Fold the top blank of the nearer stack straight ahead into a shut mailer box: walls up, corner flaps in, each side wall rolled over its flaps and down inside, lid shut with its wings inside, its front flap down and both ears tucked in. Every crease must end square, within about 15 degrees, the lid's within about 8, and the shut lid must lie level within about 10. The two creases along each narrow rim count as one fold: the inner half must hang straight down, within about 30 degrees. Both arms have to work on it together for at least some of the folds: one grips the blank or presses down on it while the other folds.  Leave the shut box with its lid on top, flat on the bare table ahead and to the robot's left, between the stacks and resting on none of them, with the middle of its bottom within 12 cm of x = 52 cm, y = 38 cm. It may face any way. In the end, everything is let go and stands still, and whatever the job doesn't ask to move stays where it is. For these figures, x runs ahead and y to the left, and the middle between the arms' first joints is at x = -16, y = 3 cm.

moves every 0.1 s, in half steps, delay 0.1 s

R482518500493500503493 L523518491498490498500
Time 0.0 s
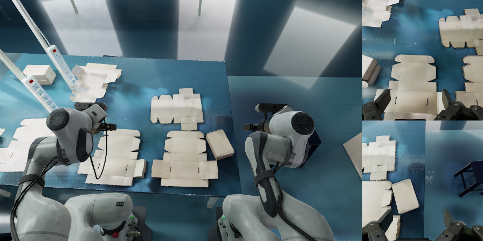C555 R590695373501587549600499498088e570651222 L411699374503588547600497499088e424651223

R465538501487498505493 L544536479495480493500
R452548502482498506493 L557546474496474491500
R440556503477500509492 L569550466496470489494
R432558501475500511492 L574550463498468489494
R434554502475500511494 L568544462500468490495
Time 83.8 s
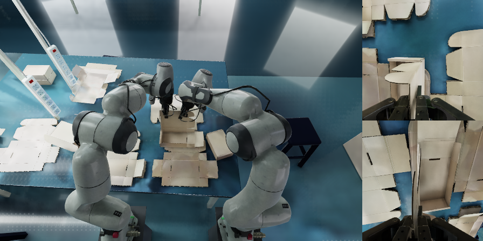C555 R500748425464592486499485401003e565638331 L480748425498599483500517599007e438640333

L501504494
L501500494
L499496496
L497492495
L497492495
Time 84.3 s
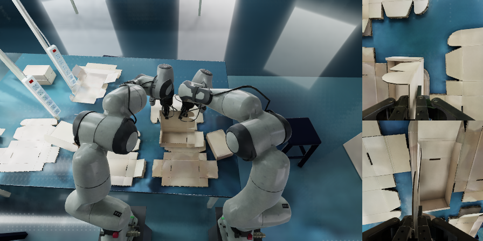C555 R500748424464592486499485401003e565638331 L480750425498599485500515599007e438639333

L499492496500500500493
L499494496498500500493
L500498498498502500493
hold
hold
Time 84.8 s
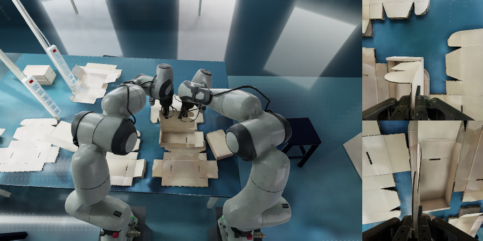C555 R500748424464592486499485401003e565638331 L480749425498599485500515599003e438639332

hold
hold
hold
hold
hold
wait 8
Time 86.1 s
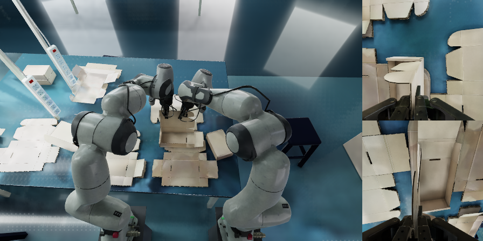C555 R500748424464592486499485401003e565638331 L480749424498599485501515599003e438639332

hold
hold
hold
hold
hold
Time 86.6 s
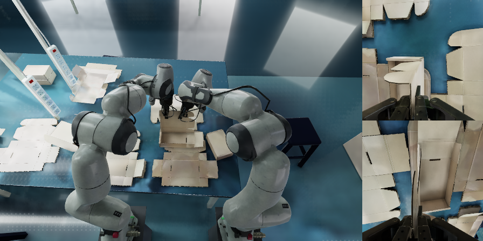C555 R500748424464592486499484401003e565638331 L480749424498599484502516599003e438639332

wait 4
R500500502500500500514
R500500502500500500512
R500500502500500500512
R494500499
R488498497 L506502499
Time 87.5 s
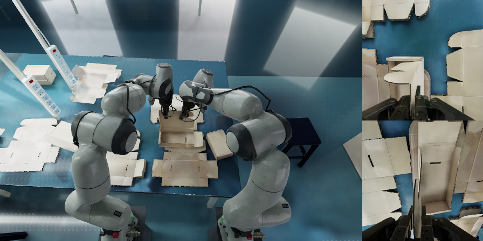C555 R502748425465592486499485401015e565638331 L479749425498599484501516599003e438639332

R486498497 L509502498
R488498497 L509502498
R490498498 L508502500
R494498499 L506502499
L504502501
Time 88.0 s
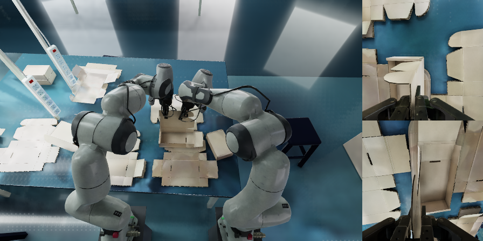C555 R501748424465592486500485401015e565638331 L479749424498599484501516599003e438639332

R500500502500500500515
R500500502500500500515
R500500502500500500513
hold
hold
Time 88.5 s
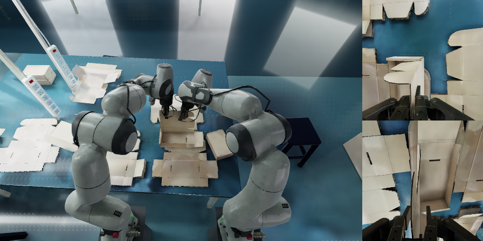C555 R500748424464592486500485401030e565638331 L480749424498599484501516599003e438639332

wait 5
R508472508
R516442512
R520434511
R533418507
R543412501
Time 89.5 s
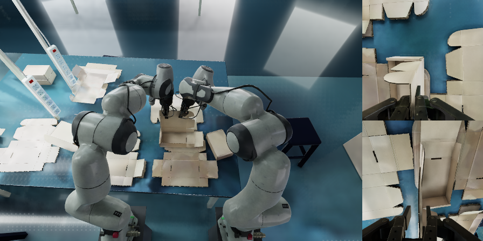C555 R501743427464592487500486401030e565637330 L480749425498599484501516599003e438639332

R546416498
R547442484506494499500 L498498498
R544470467516486501500 L497496497
R546492451524480503495 L497494497
R546502440528478504495 L494492499
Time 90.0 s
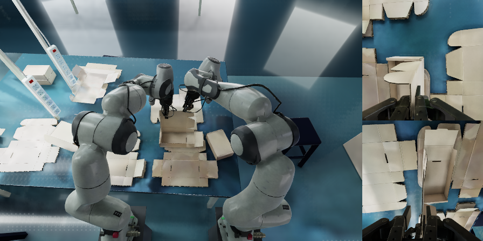C555 R507732429463592489502489401030e567634326 L480749425498599484501516599003e438639332

R546506422531478509493 L490488498
R545506406530478511500 L488486497
R547506396532478511495 L486484497
R552508384531478509500 L482482496
R548512384531478507495 L478480499
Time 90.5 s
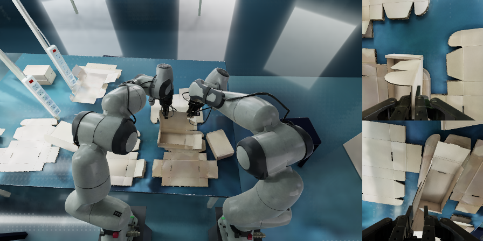C555 R513733422460592500518508402022e569628313 L479749424498599484502516599003e438639332

R542512393533480507500 L476480497
R536512403533480507495 L477480495498500500497
R532512409533480509500 L475482491
R522512421531480509500 L472482490
R514514429529480506500 L468482487496500499497
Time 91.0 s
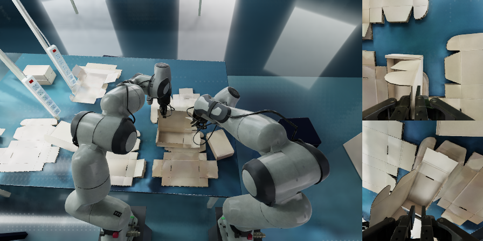C555 R519738404455589510535528411015e569623294 L476749426498599485500515599003e438639332

R507514438529478506500 L467482484
R502514443527478506500 L465482484494500501497
R499518447527478508495 L463480482494502501497
R499520451527478508495 L465480482494502501497
R498522452527478508493 L465480484494502499497
